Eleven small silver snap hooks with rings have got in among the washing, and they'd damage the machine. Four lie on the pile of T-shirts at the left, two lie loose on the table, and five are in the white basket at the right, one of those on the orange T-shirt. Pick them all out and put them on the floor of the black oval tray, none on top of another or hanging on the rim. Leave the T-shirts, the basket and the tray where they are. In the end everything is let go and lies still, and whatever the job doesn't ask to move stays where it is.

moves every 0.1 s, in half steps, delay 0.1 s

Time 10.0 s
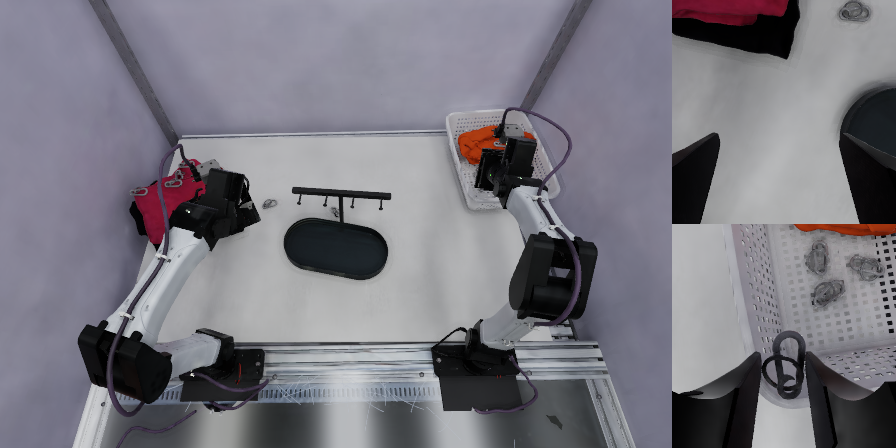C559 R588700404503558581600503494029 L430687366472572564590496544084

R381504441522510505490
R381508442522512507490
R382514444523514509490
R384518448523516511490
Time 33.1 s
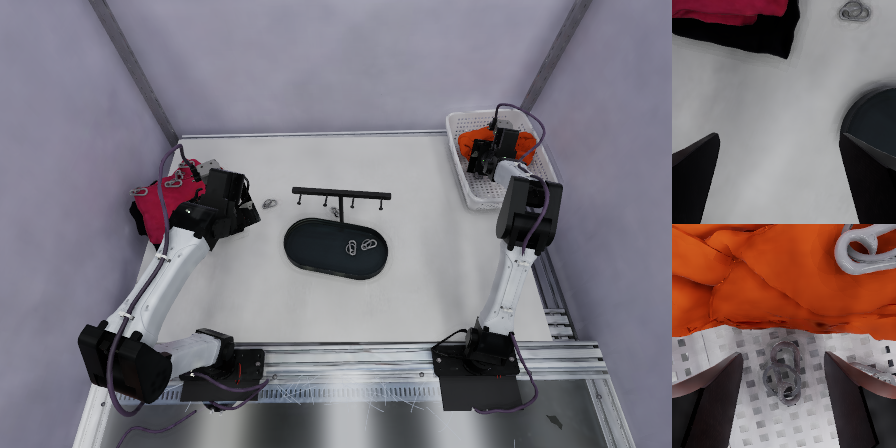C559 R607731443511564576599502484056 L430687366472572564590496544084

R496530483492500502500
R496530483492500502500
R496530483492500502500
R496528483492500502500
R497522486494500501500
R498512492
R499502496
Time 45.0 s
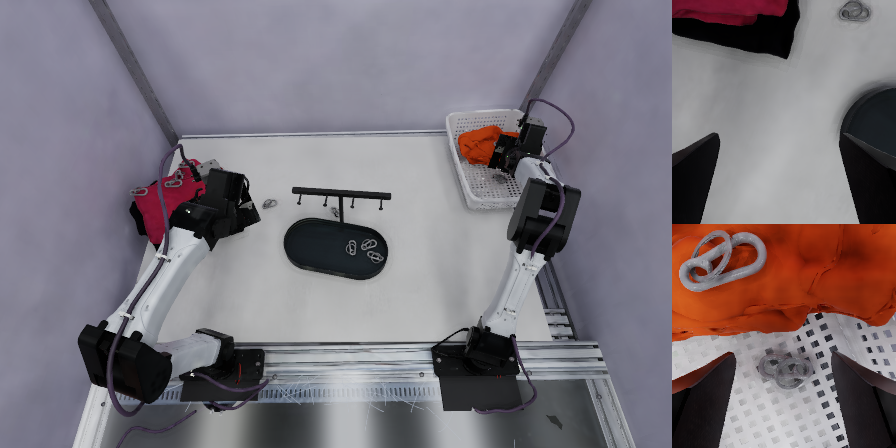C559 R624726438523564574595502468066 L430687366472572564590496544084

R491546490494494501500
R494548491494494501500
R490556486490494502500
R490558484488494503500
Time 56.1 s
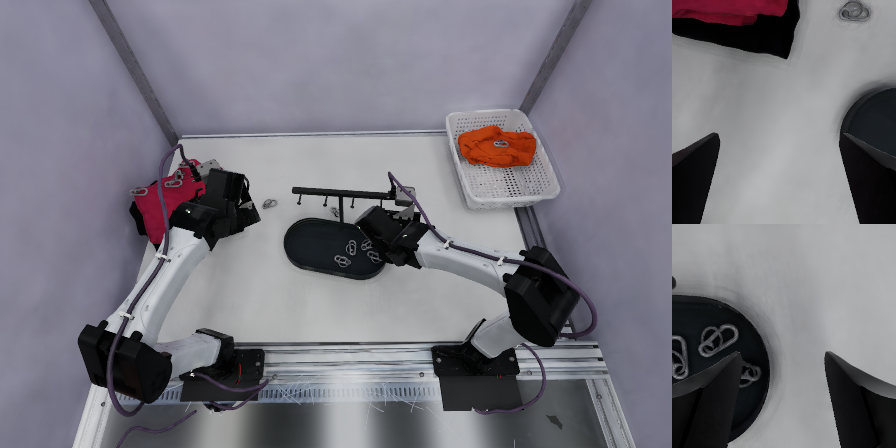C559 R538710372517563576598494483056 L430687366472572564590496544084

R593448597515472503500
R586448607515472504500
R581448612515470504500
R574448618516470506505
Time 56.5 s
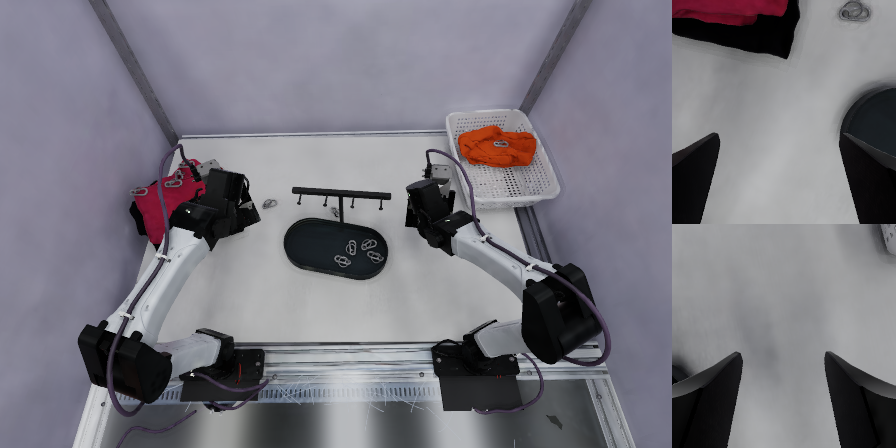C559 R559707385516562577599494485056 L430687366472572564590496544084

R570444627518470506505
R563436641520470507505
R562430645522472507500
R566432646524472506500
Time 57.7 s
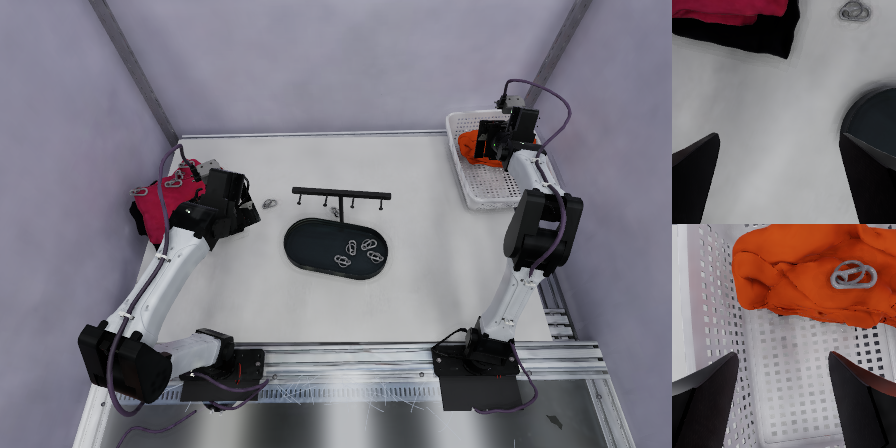C559 R607702440503557582600499497062 L430687366472572564590496544084

R576482591519484502500
R554488569516486500500
R537490559515486501500
R516490541513486501500
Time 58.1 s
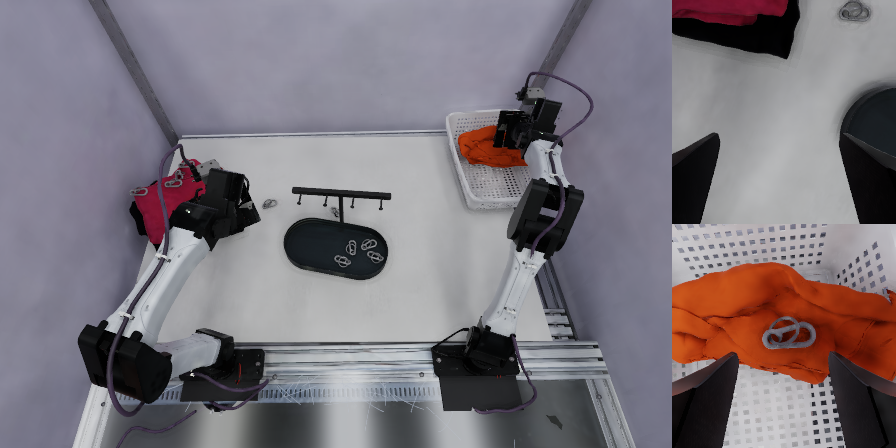C559 R621707450502555584600500498062 L430687366472572564590496544084

R506486532513488501500
R501476520512490499500
R498464517512490499500
R498458517514492499500
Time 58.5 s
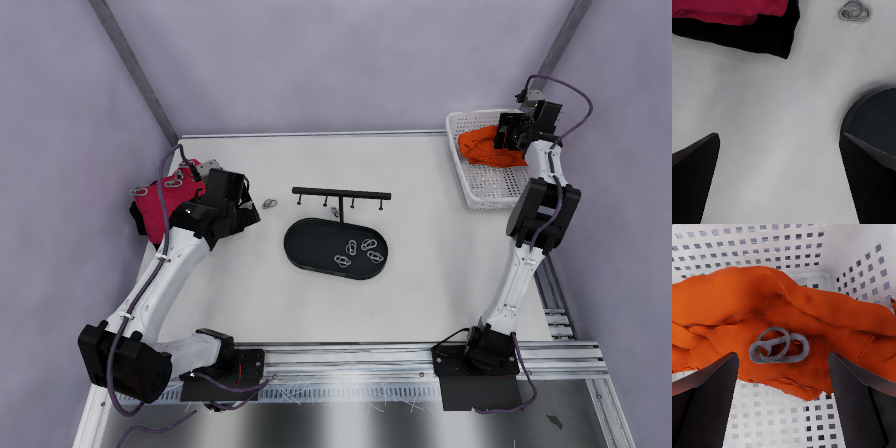C559 R622710452500556583600500499062 L430687366472572564590496544084

R498456517514492499500
R498460517514492499500
R498460517514492499500
R499462515514492499500
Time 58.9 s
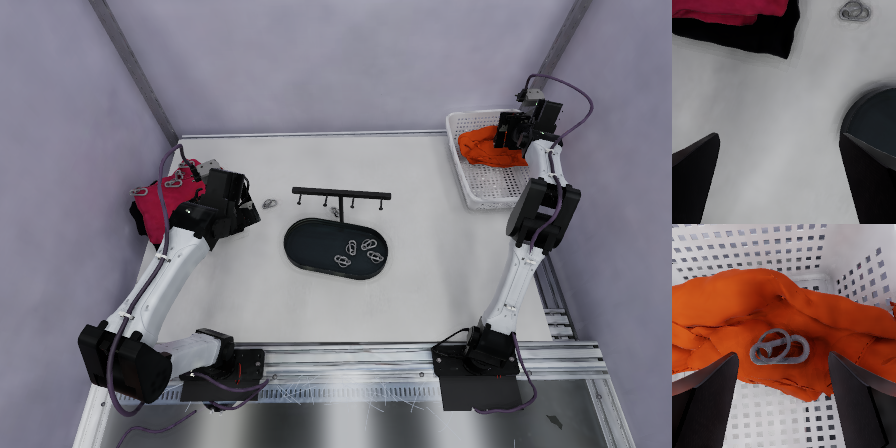C559 R621709453499554584600500501062 L430687366472572564590496544084

R501470512510494500500
R500480510508496500500
R500484508506498499500
R501494504
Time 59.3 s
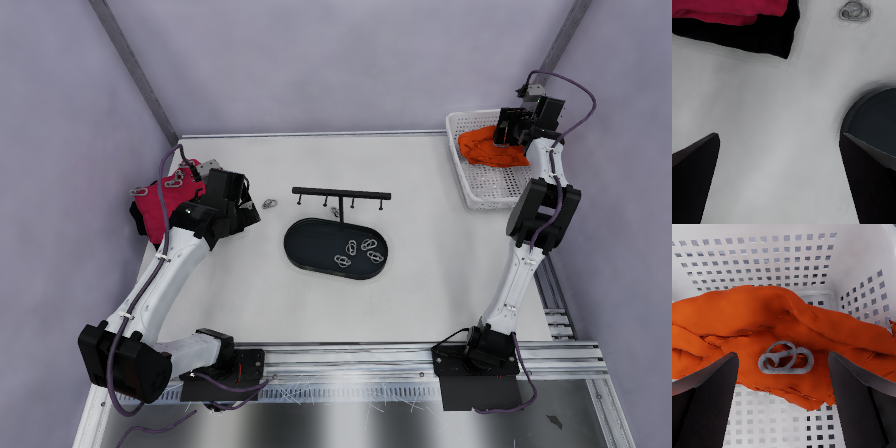C559 R620705454496551586600500504062 L430687366472572564590496544084

hold
R504504499
R502504500
R502504500
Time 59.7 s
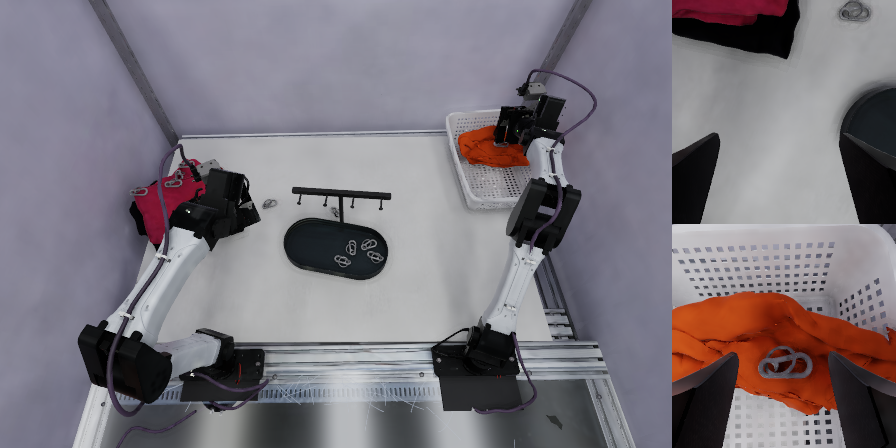C559 R620705455496550587600500504062 L430687366472572564590496544084

R502504500
R501504498
R502504500
R502504500
R502504500
R501504498
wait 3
R501512498
R503524495496500501500
R503540495493500504500
R501556496491500504500
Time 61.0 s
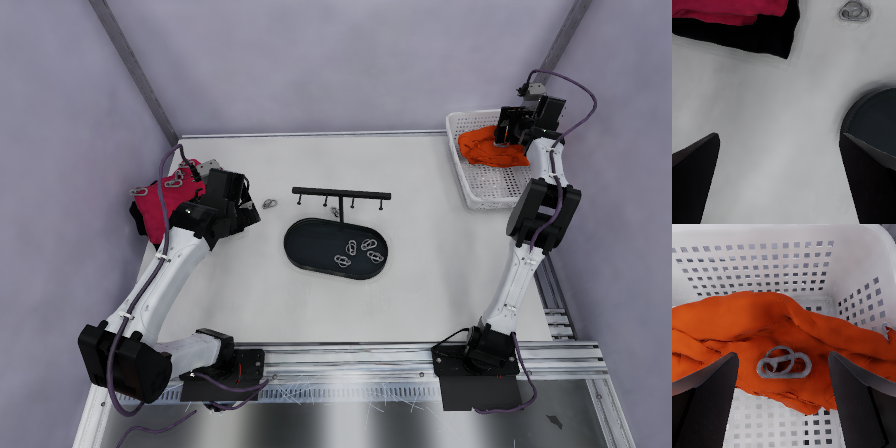C559 R621705455496550586600500504062 L430687366472572564590496544084

R499564496489500505500
R497560497489500505500
R497546497493500504500
R499532496
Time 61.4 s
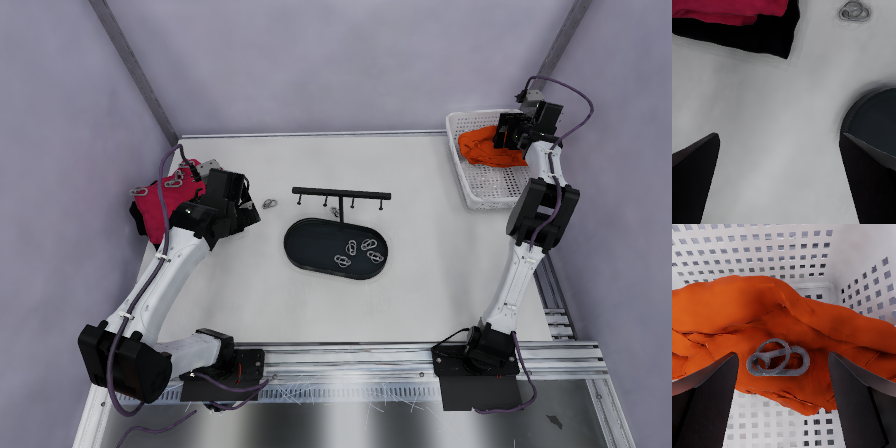C559 R622713454496554584600502503062 L430687366472572564590496544084

R499520496
R497516497
R495516497
R495516495
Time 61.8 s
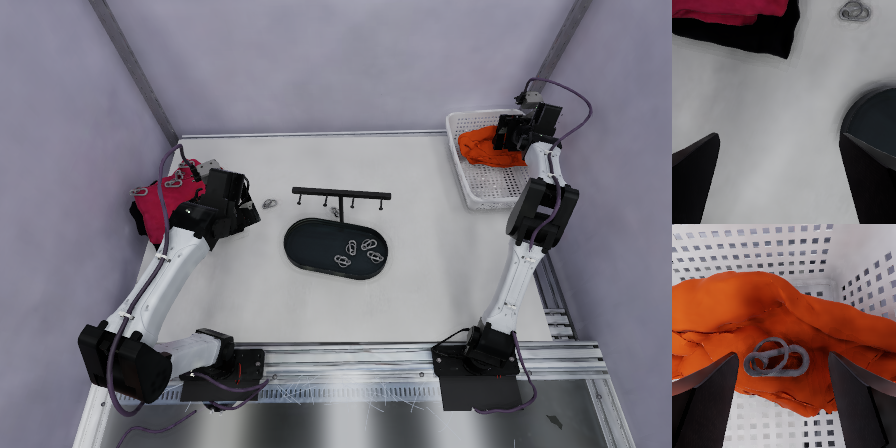C559 R622713454496554584600502503062 L430687366472572564590496544084

R497516495
R499514494
R500504498
hold
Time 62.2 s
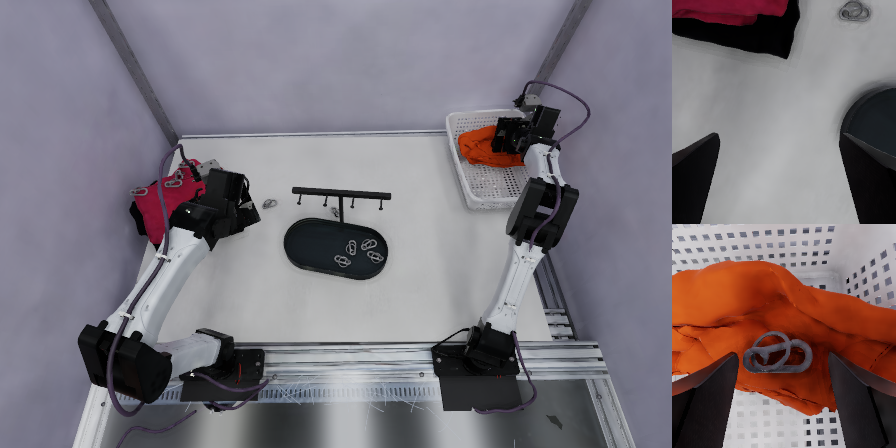C559 R622716454496555583600502503062 L430687366472572564590496544084

hold
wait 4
R498498500500500500460
R498498500500500500460
R498498500500500500460
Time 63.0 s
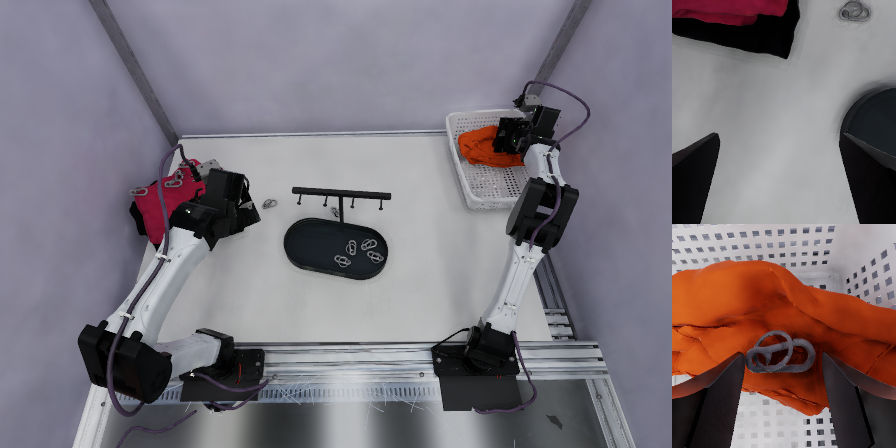C559 R622716454496555583600502503047 L430687366472572564590496544084

R500498500500500500460
R502498500500500500460
R500498500500500500460
R501482504504500499490
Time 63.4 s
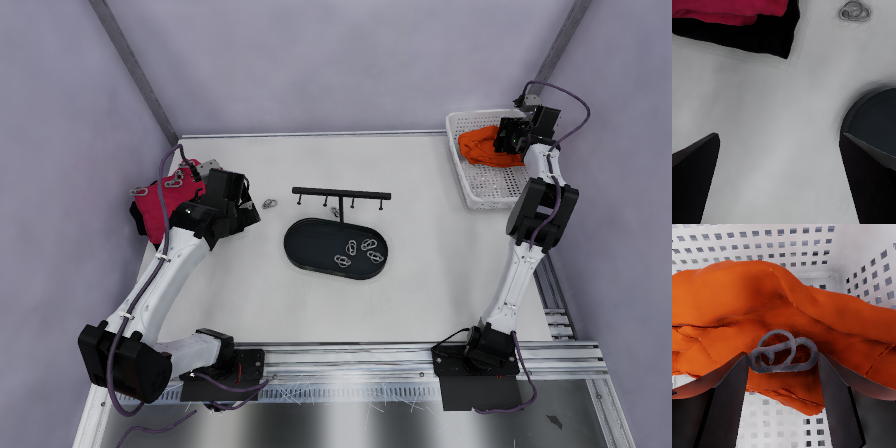C559 R622716454496555583600502503047 L430687366472572564590496544084

R501464506507500496490
R501430506513500495490
R501396506518502491490
R473368476518500491490
R442340446518500489490
R400342419518498489490
R371356416520496491490
R356400416519494493490
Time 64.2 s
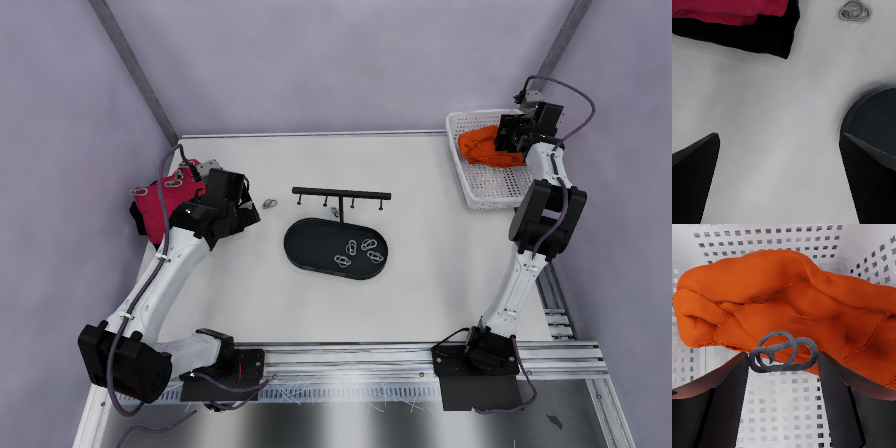C559 R612700443496552585600499505047 L430687366472572564590496544084

R357444413514496497490
R370478404512498497490
R379484400514502499490
R384480396520502497490
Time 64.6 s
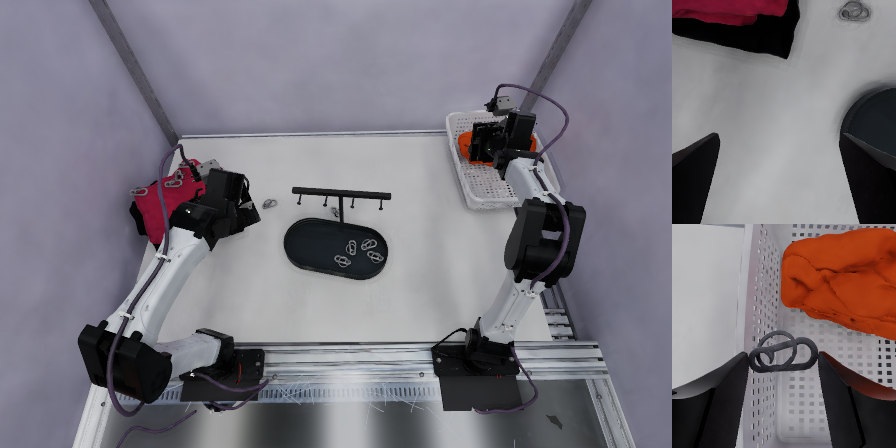C559 R588699426491552585599498512047 L430687366472572564590496544084

R385472398526504498490
R389472399531504499490
R391480397531506501490
R393486398530508503490
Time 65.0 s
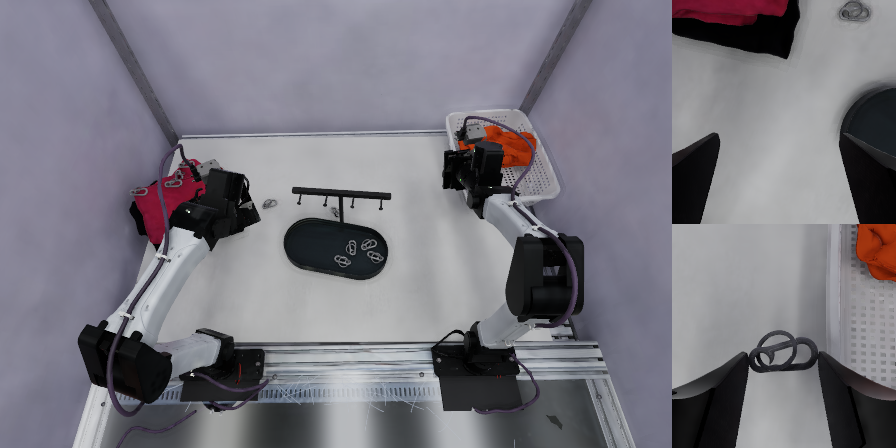C559 R568701408487546588599496516047 L430687366472572564590496544084

R397488399530510503490
R396490402530512505490
R398492401531512507490
R395496406530512511490
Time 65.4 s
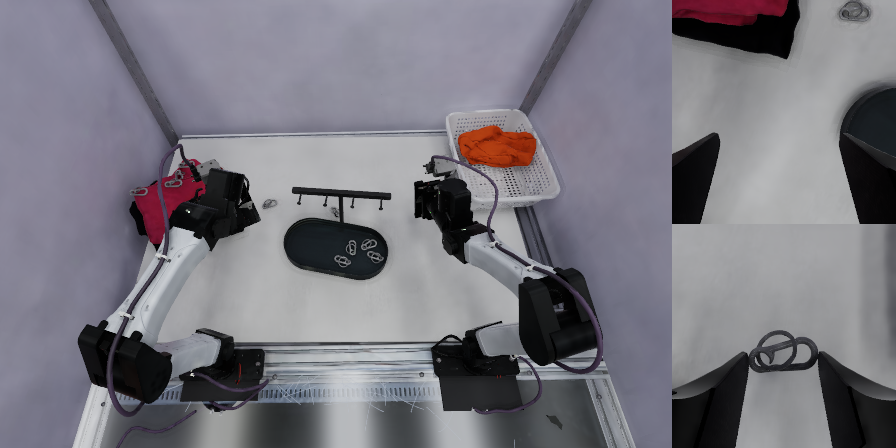C559 R547703390483538591598493521047 L430687366472572564590496544084

R393500409526512512490
R388504420522512515490
R382506428518510514490
R373522453512506514490
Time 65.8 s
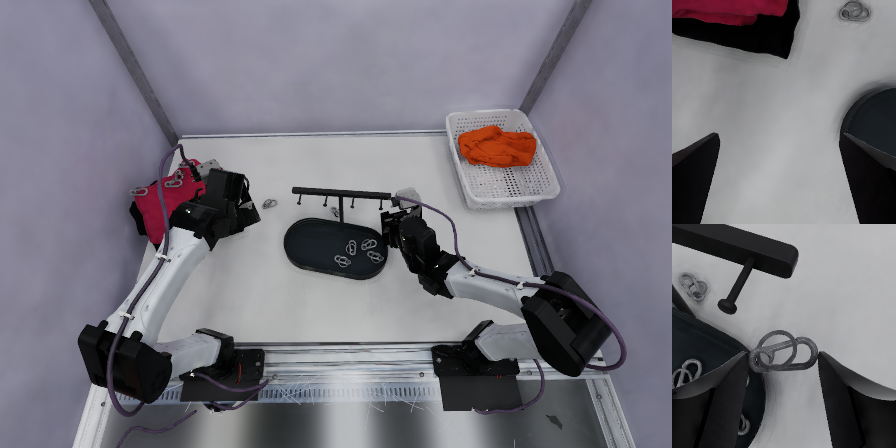C559 R525706375476529592596495527047 L430687366472572564590496544084

R365532469507504511490
R366536516506504509490
R364532552507506511490
R401540576506510509490
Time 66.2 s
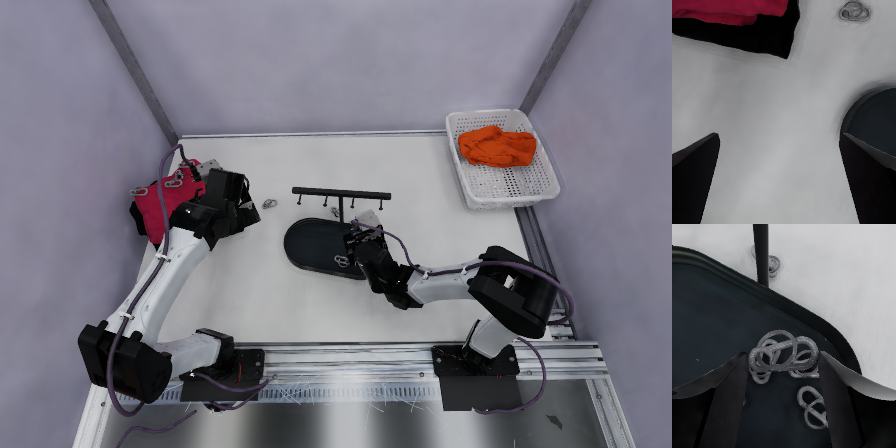C559 R503718372472532590594492532047 L430687366472572564590496544084

R436550584503512503490
R476546561501512498490
R496538542499510496490
R501524520499506496490
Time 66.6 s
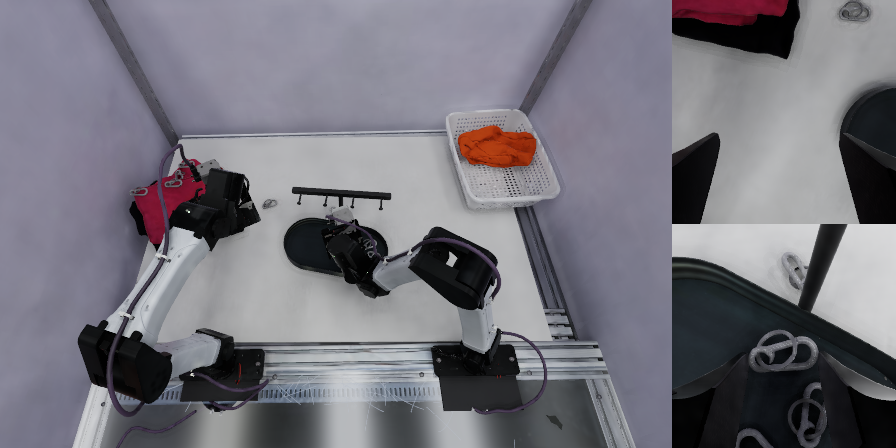C559 R497729381477535591595490528047 L430687366472572564590496544084

R498514509501504496490
R493502506
R493496506
R493490506
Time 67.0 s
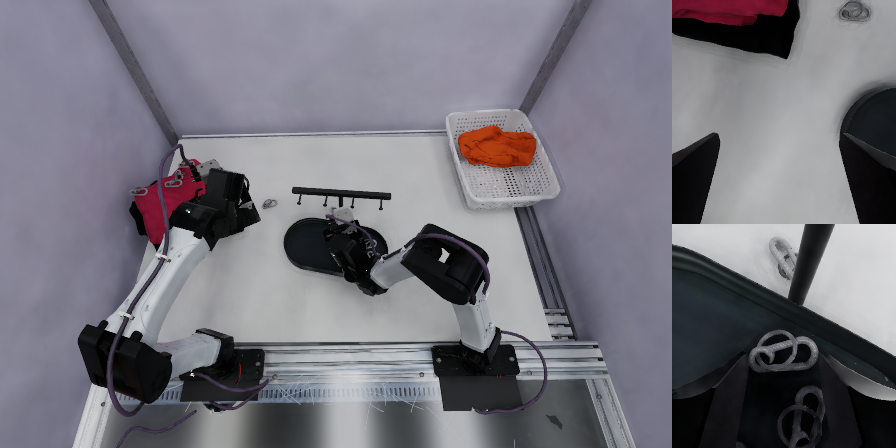C559 R497733381478537590595488528047 L430687366472572564590496544084

R491488506
R491488506
R493488506
R495490503
R499492502
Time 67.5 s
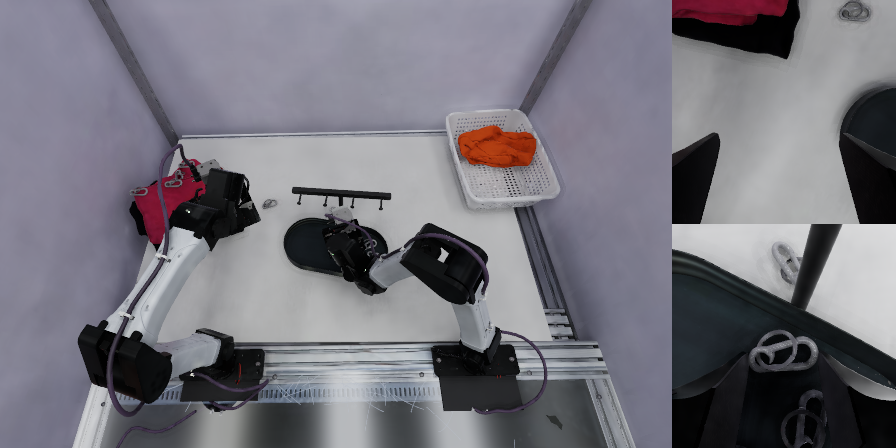C559 R496732382478536591596489527047 L430687366472572564590496544084

R500496500
hold
hold
hold
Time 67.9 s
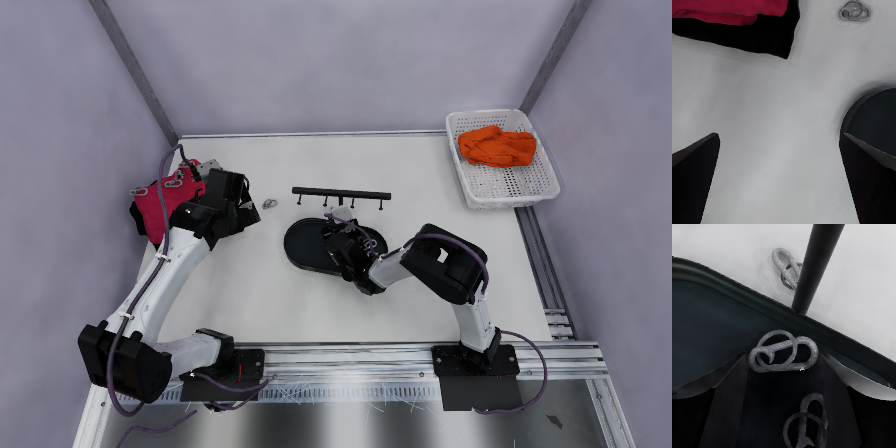C559 R496731382479535591596489526047 L430687366472572564590496544084

hold
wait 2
R502512500498498499490 L505504513498500499500
R503526497495498495490 L509506529495502497500
R503524497495498497514 L521512561490502494493
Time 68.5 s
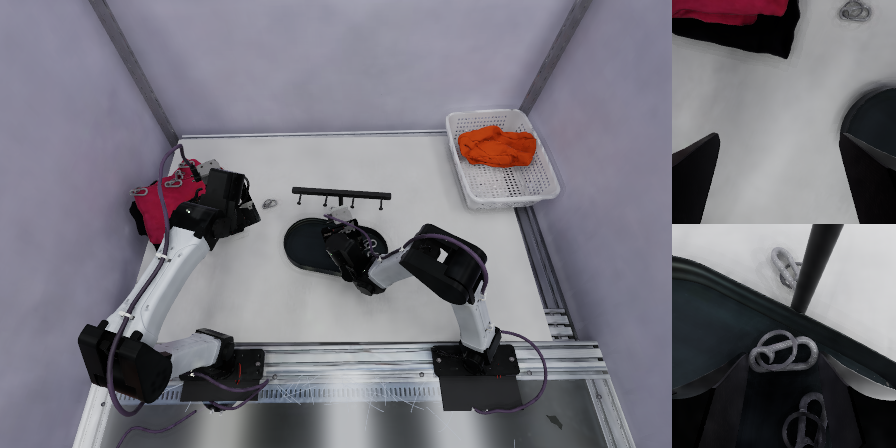C559 R496732382479535591596488526047 L430688367472573563590497544084

R503518497497498497508 L530510589490504492493
R500492500500498502508 L538510631495506489490
R498478499501498504500 L544512656499508488495
R502454489502500508500 L545514678510508489493
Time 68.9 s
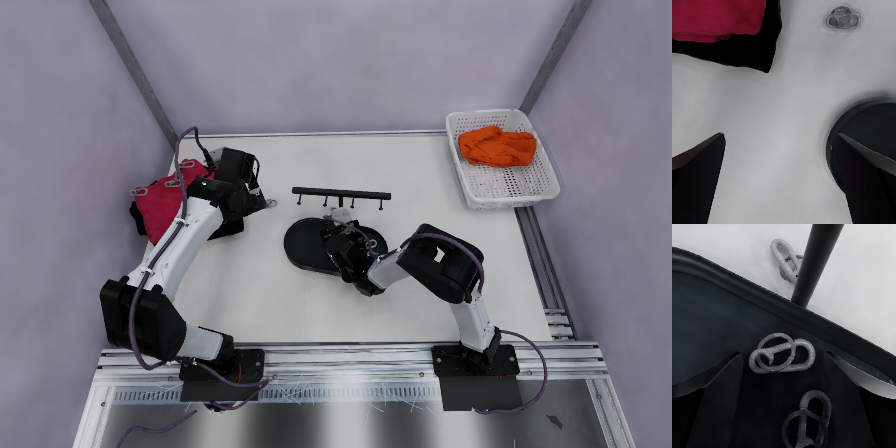C559 R496733382480536591596487526055 L434692383474578557590497544073

R507430480502500510500 L544516691518510489500
R542410461499502506500 L538544672519508493493
R581406443494504501500 L529568653517508494500
R635452436480508493500 L519590613510506498500
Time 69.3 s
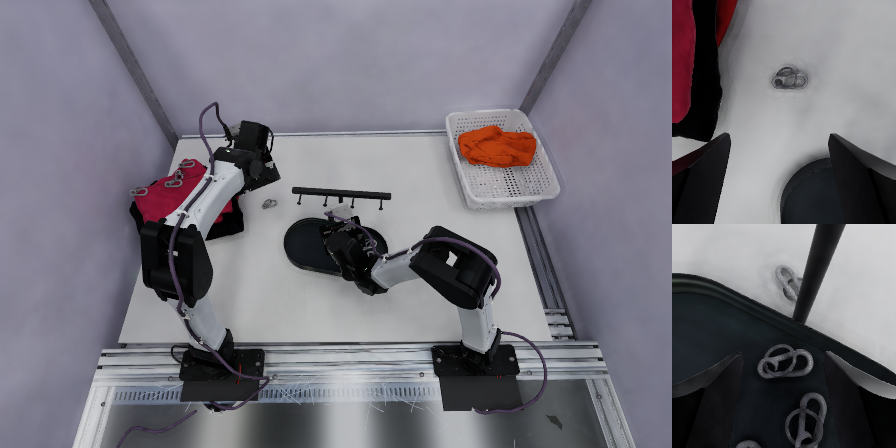C559 R498720379477531592596491527055 L440701408478577560591493542066

R667496441470510485500 L512598584504506499500
R685534447458512481500 L507582554502504500500
R692556451450512479500 L503566536502504500500
R676550447445510487500 L499548521
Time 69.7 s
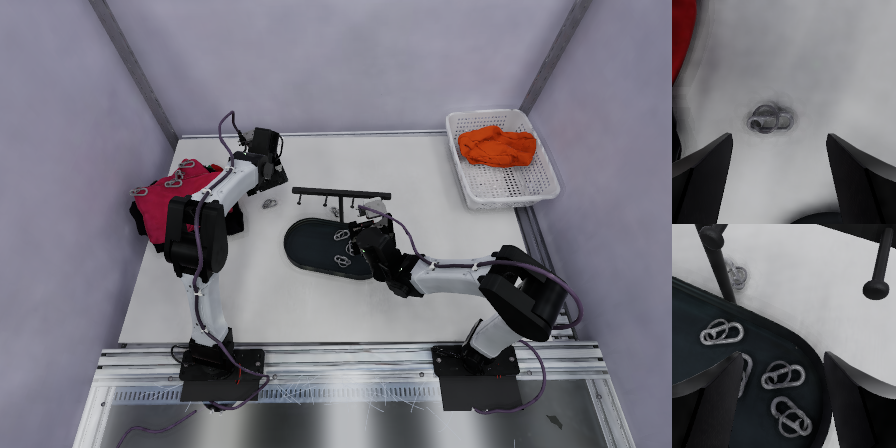C559 R522713374485539591597490520055 L441718416478578558591495541066

R662540440443508493500 L498542511500504498500
R650524441444508499505 L499532502
R640518441445508503505 L499522504
R621510448450508506500 L499514502
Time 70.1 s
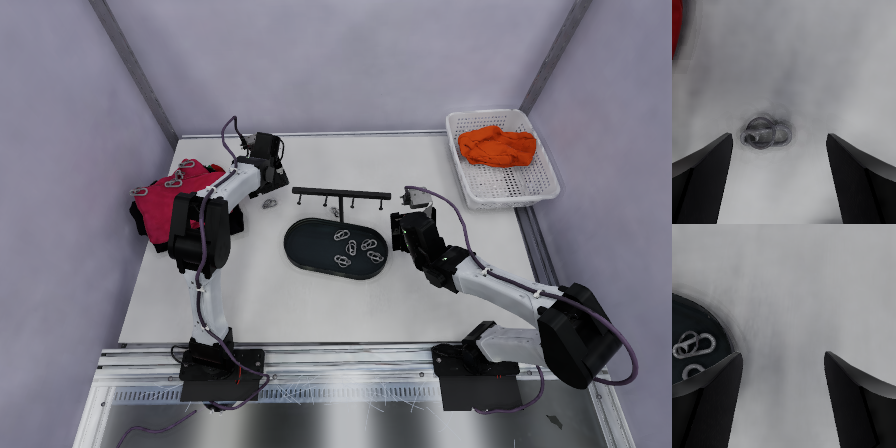C559 R547709372494553584599494510059 L441721417478578559591494541066

R601496457459506508500 L498512500
R572486466467502508500 L498512500
R555486470473498509500 L500512500
R533492475479496507500 L500512498
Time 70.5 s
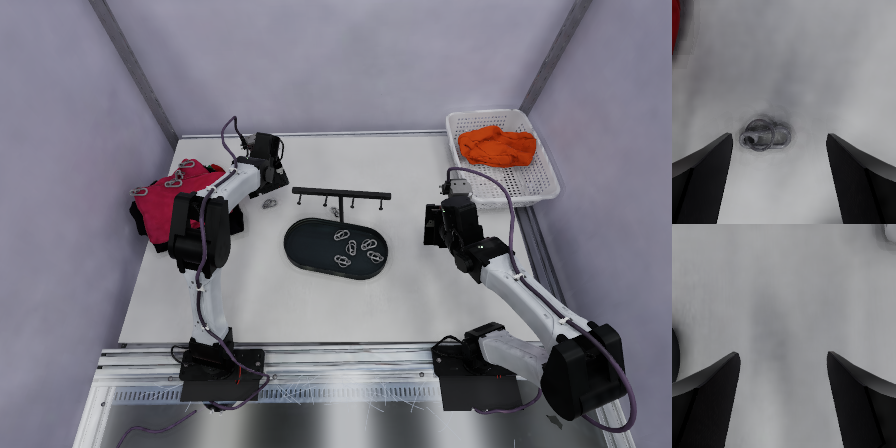C559 R563705370500563578600499501060 L440722417479578559591494541066

R522496480483496506500 L500510498
R507502480487494505500 L500506498
R500504482491494504500
R496506483493494504500
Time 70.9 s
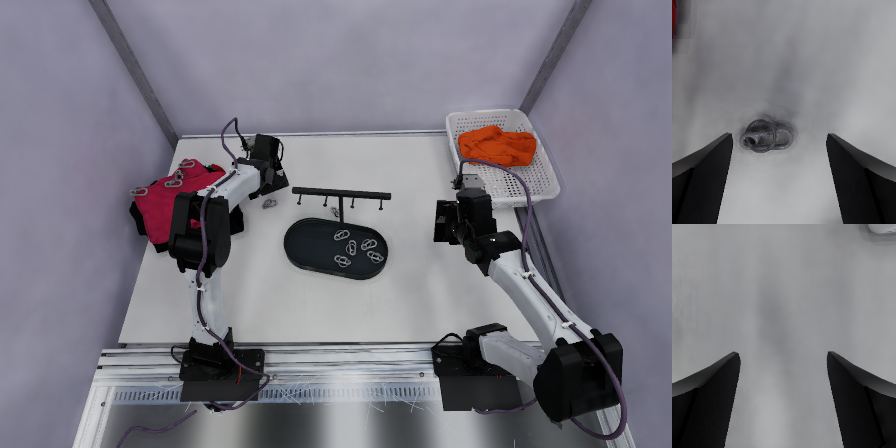C559 R566704370500566575600500501060 L440723417480579558592494540066

R496506484493496504500
R496506484493496504500
R496504484495496503500
R497502488495498503500
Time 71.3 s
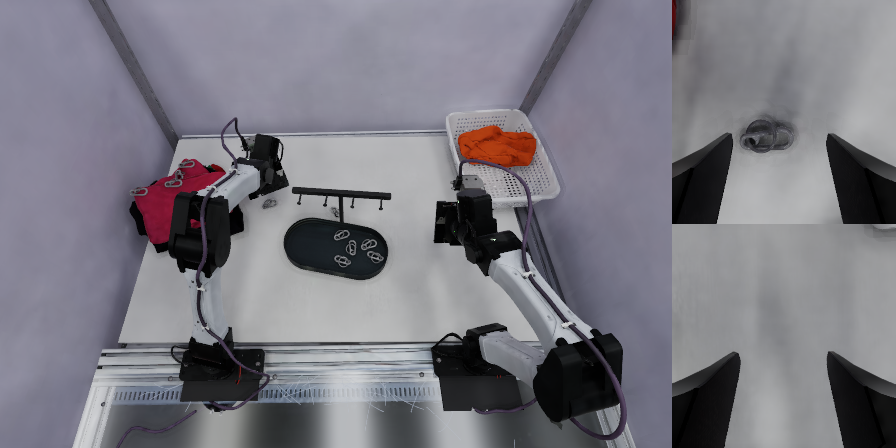C559 R566704369499568573600500502060 L440723417480579558592494539066

R498500492
hold
hold
hold
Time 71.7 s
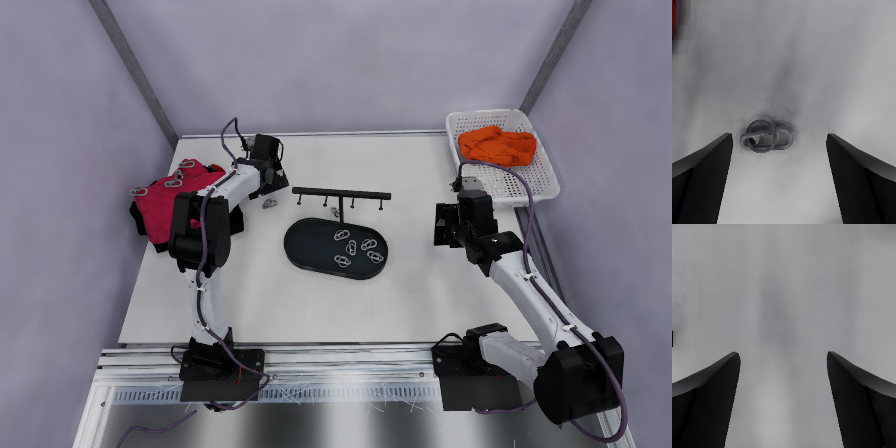C559 R565704367497569572600501503060 L440723417480579558592494539066

hold
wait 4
L498512492503498505500
L494524483506496509500
L493540479502496510500
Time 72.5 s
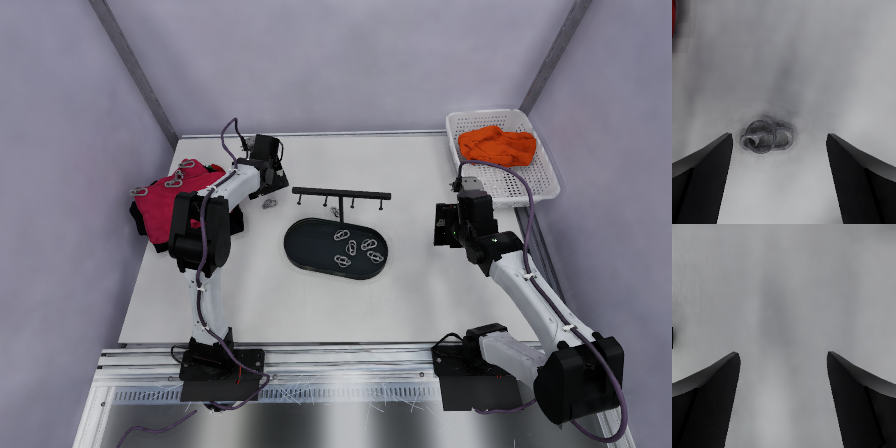C559 R565704367497569572600501503060 L440725416479579558592495540066

L492542483498496509500
L500524500501498506500
L503524503499500506500
L501530498498500507500
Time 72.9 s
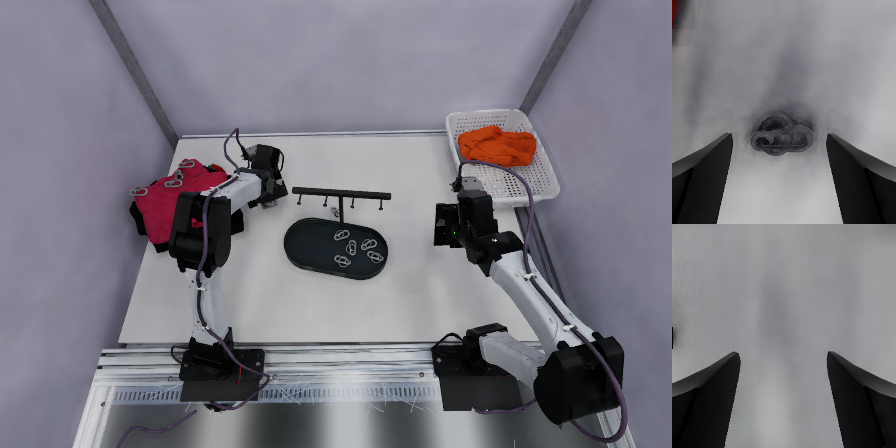C559 R565704367497569572600501503060 L439731414476579557591498541066

L503526495495500505500
L503516495
L503508497
L503504497
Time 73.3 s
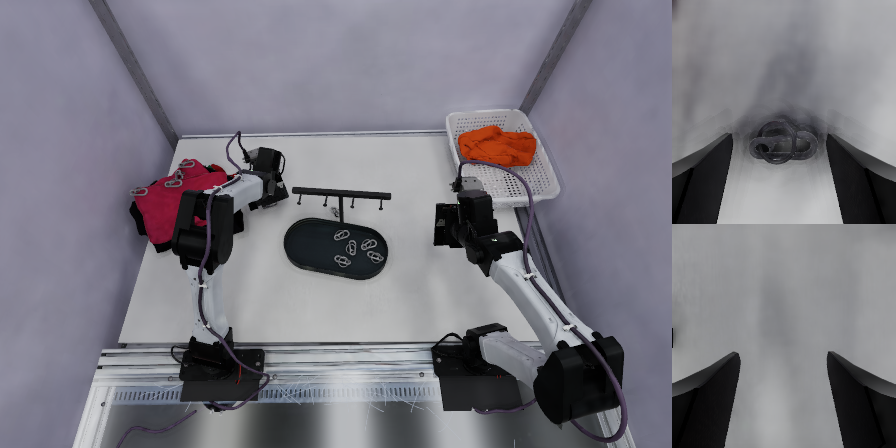C559 R565704367497569572600501503060 L438733414476580555591499541066

L503504497
L503504497
L503504497
L501504498
L500502498
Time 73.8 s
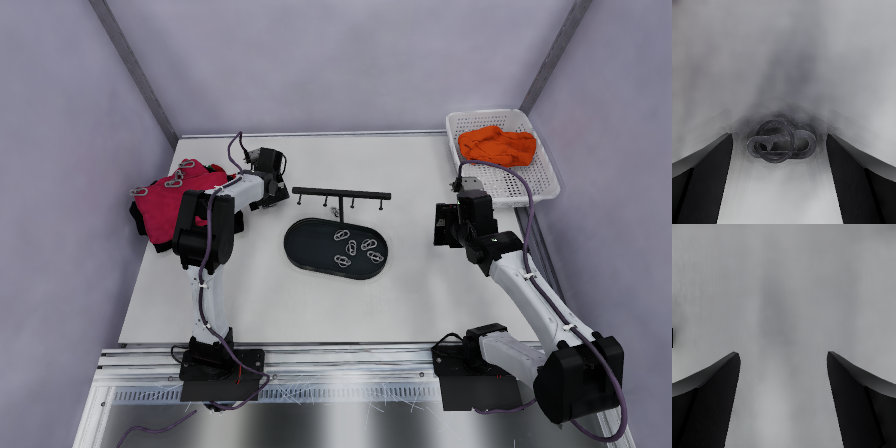C559 R565704367497569572600501503060 L439734414475580555591500541066

hold
hold
hold
hold
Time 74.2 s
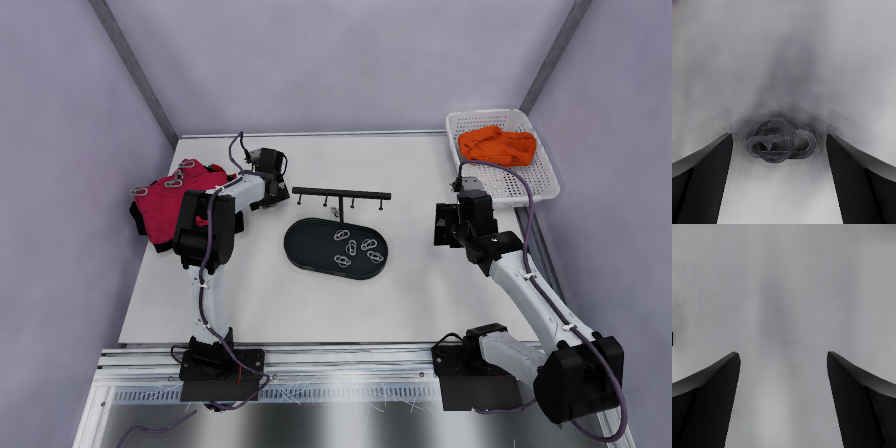C559 R565704368497569572600501503060 L439734414475579555591501541066

L500502498500500500460
L500502500500500500460
L500500500500500500460
L500500500500500500460
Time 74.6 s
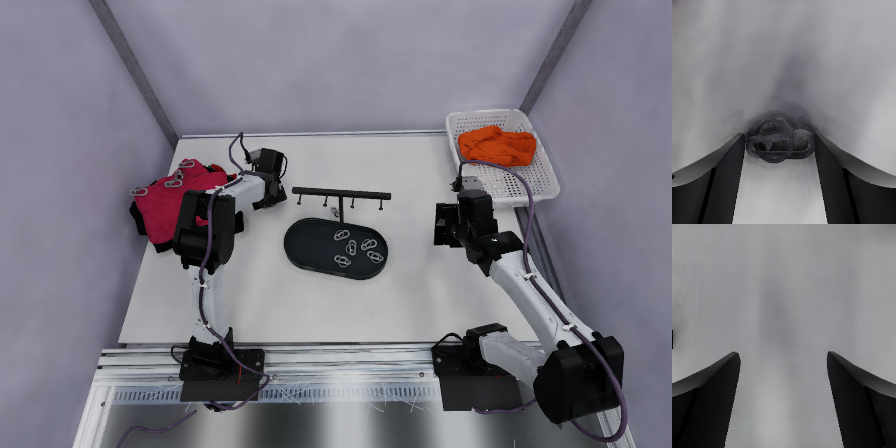C559 R565704368497569573600501503060 L439734413474579555591501541049

L500500500500500500460
L500500500500500500460
L500486502504500499490
L501470506506500499490
L504436507515502501490
L507402511523504501490
L510366489539514509490
